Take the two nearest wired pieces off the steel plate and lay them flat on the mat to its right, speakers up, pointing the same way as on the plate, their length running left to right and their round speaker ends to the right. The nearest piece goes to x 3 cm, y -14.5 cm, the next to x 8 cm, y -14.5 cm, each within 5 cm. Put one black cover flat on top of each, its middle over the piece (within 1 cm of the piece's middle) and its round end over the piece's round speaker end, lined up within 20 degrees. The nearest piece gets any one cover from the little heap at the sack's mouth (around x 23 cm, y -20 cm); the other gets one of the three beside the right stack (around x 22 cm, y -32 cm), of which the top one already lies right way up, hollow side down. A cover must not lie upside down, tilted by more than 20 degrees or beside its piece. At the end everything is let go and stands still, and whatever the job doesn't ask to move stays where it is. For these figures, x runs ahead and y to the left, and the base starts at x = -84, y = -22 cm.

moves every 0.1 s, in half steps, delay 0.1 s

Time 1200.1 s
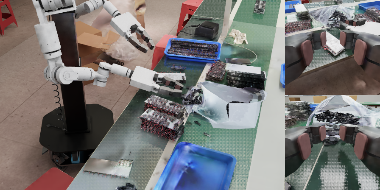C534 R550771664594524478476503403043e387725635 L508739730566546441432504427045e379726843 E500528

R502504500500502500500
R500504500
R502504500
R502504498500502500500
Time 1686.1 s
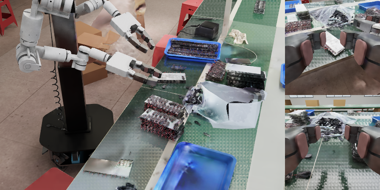C534 R518753667591524466465503407071e345711667 L508739730566546441432504426048e379726843 E500528

hold
hold
hold
hold
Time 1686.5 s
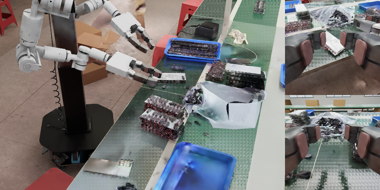C534 R518753667591524466465503407071e345711667 L508739730566546441432504426047e379726843 E500528

hold
hold
hold
hold
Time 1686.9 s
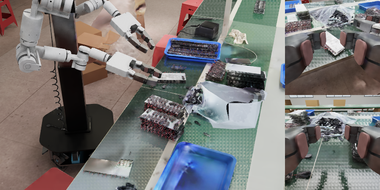C534 R518753667591524466465503407071e345711667 L508739730566546441432504426047e379726843 E500528

hold
hold
hold
hold
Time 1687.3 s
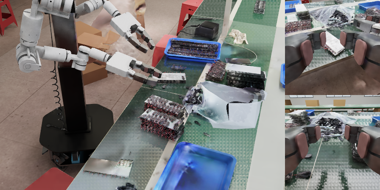C534 R518753667591524466465503407071e345711667 L508739730566546441432504426047e379726843 E500528

hold
hold
hold
hold
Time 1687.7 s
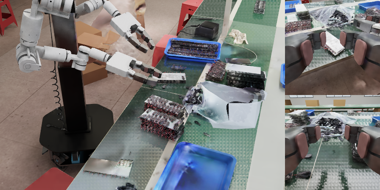C534 R518753667591524466465503407071e345711667 L508739730566546441432504426046e379726843 E500528

hold
hold
hold
hold
